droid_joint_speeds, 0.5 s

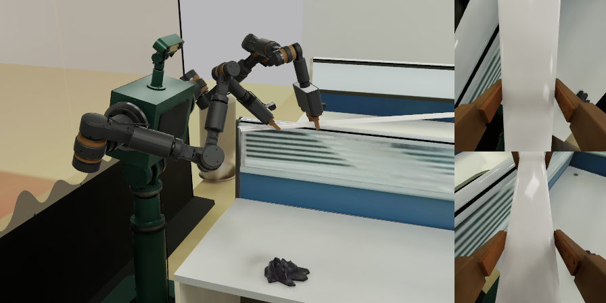R joints -7 111 52 -94 23 111 29, 483 76 379, 59 41 -70, 57 -82 0, 46. L joints -53 98 33 -53 -128 89 -82, 609 156 374, 24 17 -96, 56 -83 -1, 46. Base. Camera 951 -1670 939, -33 88 -34, 94 35 0

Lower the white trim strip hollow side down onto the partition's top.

[-0.13, -0.05, -0.10, -0.07, -0.03, -0.07, 0.04, 0.98, 0.04, -0.04, 0.03, -0.18, 0.04, -0.14, -0.11, 0.99, 0.000, 0.000, 0.000]
